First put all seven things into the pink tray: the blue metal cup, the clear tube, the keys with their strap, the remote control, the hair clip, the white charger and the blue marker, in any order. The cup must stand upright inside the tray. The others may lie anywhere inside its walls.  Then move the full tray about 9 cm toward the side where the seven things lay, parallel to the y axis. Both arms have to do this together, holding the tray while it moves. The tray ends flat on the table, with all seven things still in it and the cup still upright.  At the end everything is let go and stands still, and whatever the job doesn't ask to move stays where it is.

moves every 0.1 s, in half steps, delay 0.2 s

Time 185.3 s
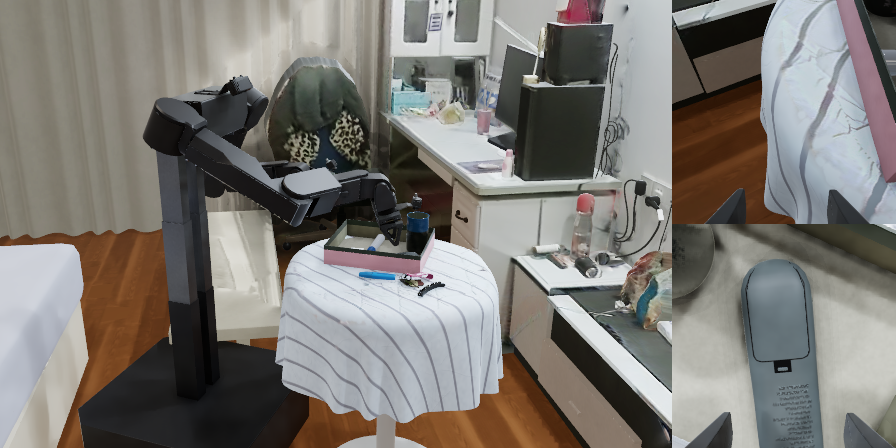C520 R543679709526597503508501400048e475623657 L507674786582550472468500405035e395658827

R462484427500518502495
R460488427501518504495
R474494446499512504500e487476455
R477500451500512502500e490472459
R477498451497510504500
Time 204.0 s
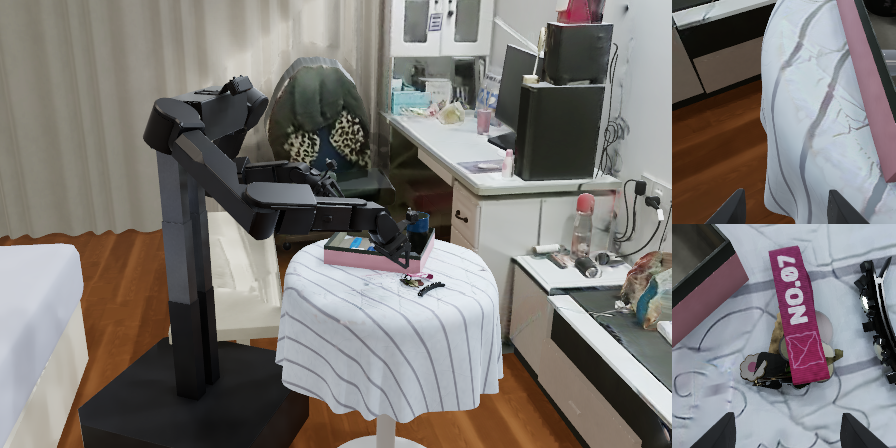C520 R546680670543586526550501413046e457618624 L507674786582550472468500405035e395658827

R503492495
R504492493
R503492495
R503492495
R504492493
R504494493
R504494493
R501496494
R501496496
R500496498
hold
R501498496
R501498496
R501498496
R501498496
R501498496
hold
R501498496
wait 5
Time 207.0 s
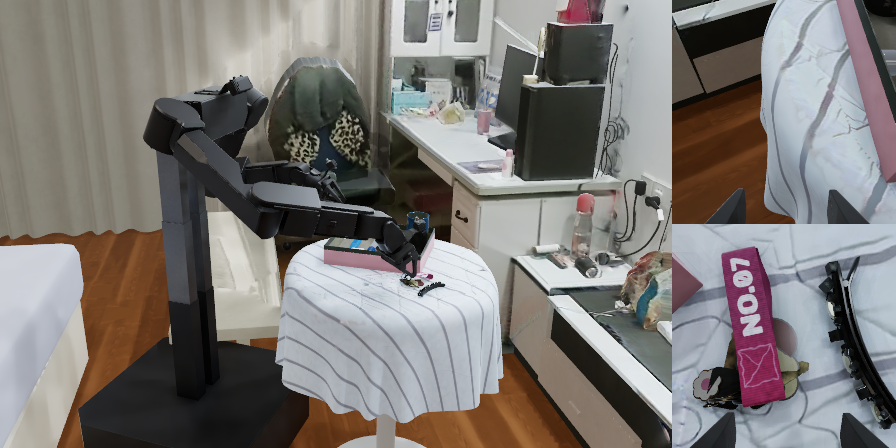C520 R551685666545586525548500412046e460618627 L507674786582550472468500405035e395658827

R502546523
R494544521499498506500
R489538524499496506460
R487534526499496506460
R488528530501496504468
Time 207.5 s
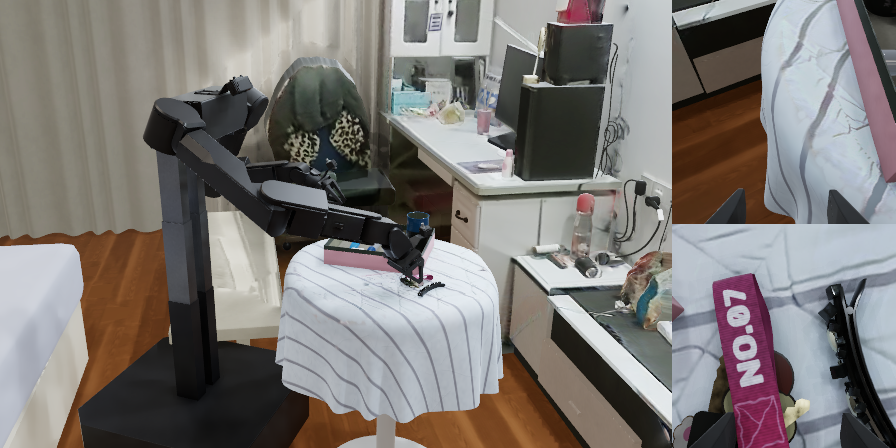C520 R555689667545586525548500412046e464619633 L507674786582550472468500405035e395658827

R490524531501496504489
R490524531
R490524531
R491518527
R496480511
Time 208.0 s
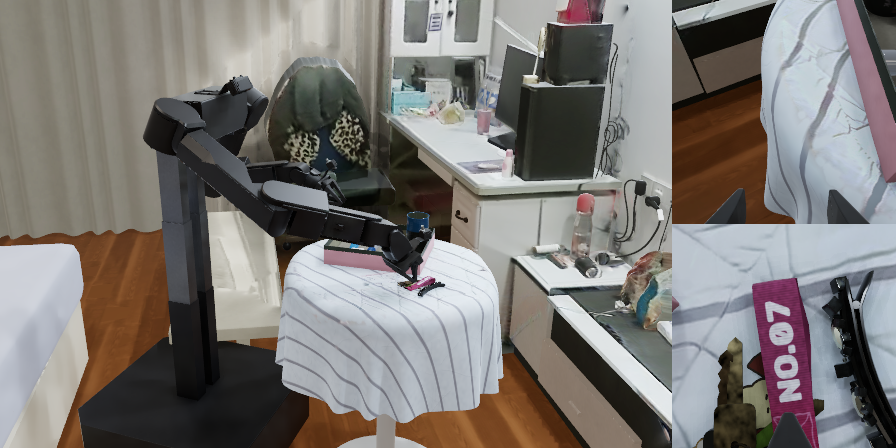C520 R554692668544586524548500413000e465620634 L507674786582550472468500405035e395658827

R500444502
R505402503
R515372489504502493500
R522356480504502491500e484458456
R515364487504500493500e487464465
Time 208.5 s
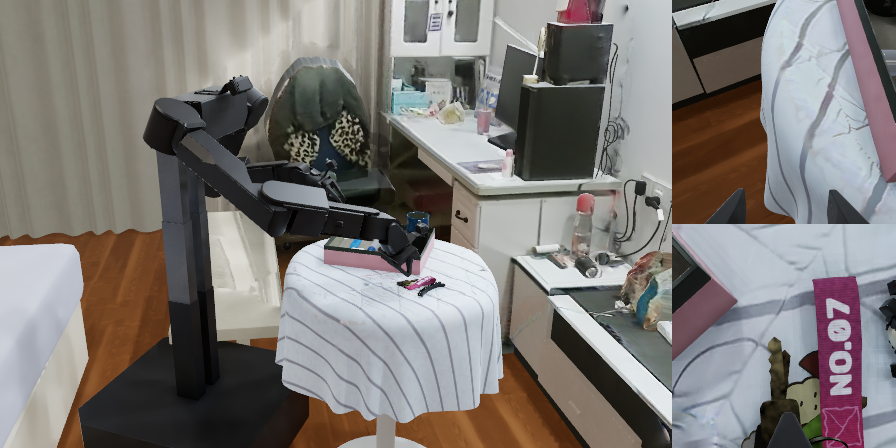C520 R552686673540589524550501414000e465619633 L507674786582550472468500405035e395658827

R511414494503500495500
R509454487
R504480482
R504486482
R504486480
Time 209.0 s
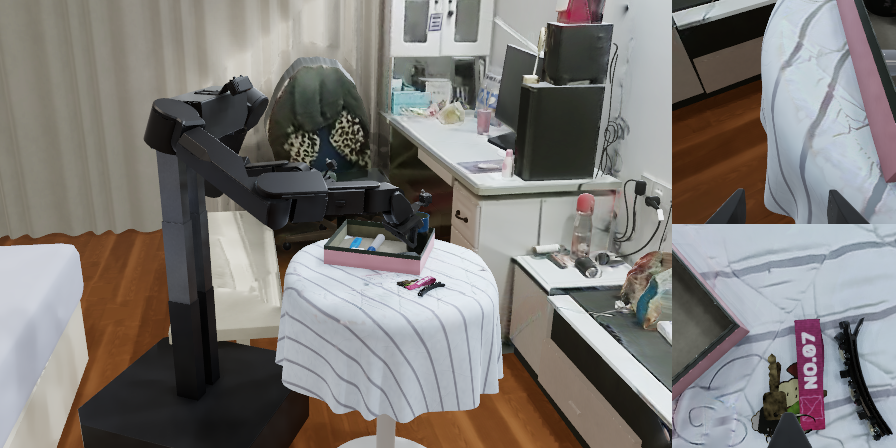C520 R554668673542587525551500414000e463613629 L507674786582550472468500405035e395658827

R504486482
R504486489
R503490496
R502494502
hold
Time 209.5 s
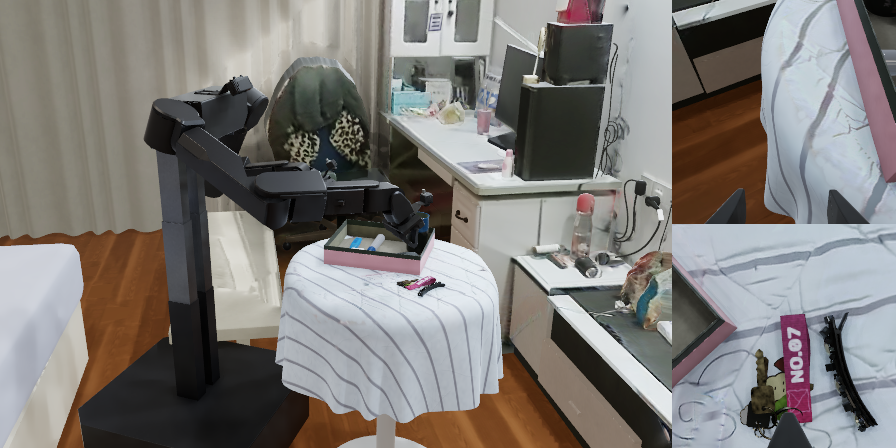C520 R554666670543587524550500413000e463613628 L507674786582550472468500405035e395658827

hold
R505522487500502498514
R512544472500504498513
R511568453500508502526
R513582447497510505516
R508596459496510507522
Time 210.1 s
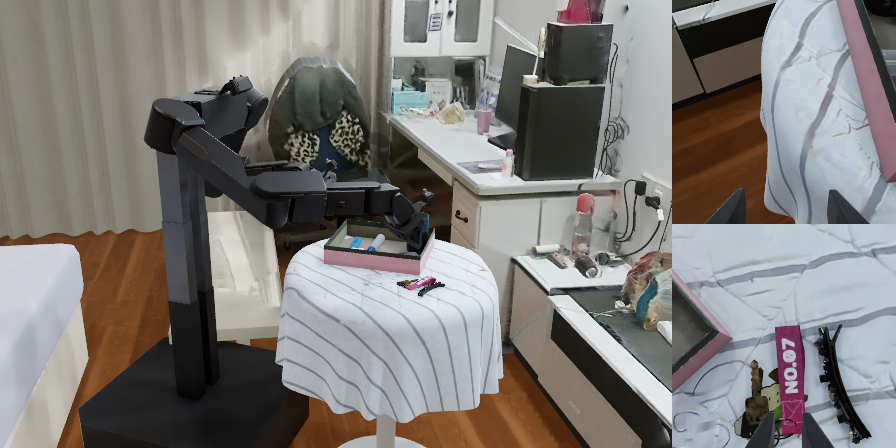C520 R556667668546585526549500413015e463613628 L507674786582550472468500405035e395658827

R506596479499506506514
R500572500499502506508
R499566504496502507500
R504562511497498505500
R505566517497498505500
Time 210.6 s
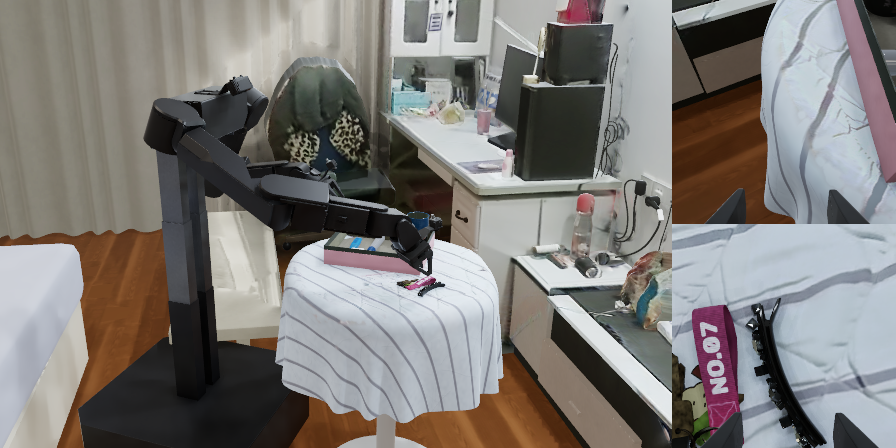C520 R560680658547585524543501410040e465615632 L507674786582550472468500405035e395658827

R501556516497500505500
R496552511497500505500
R494548511497498505500
R493548517497498505500
R494542521497498505500
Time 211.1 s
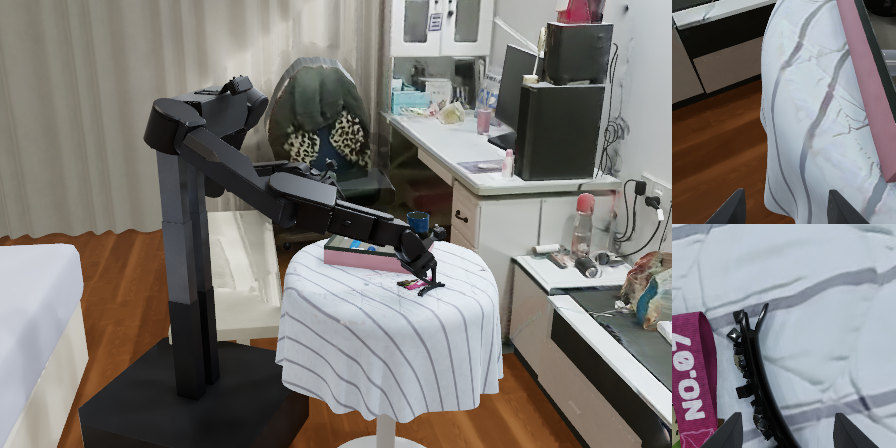C520 R563687658547585524543501410040e469616639 L507674786582550472468500405035e395658827

R492542521497496505500
R492542519497496505500
R493540517497498505500
R493534513495500505500
R492526511
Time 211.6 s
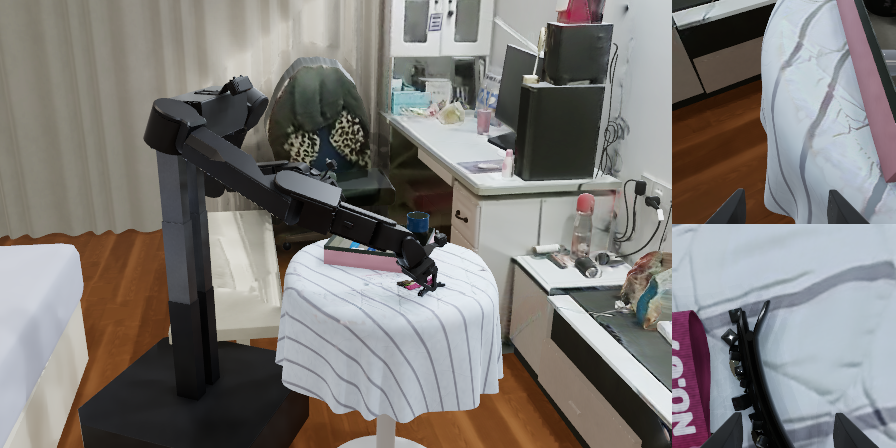C520 R564691659547585524543502410040e472616644 L507674786582550472468500405035e395658827

R491522515
R491520516
R491520516
R489522514
R491520515
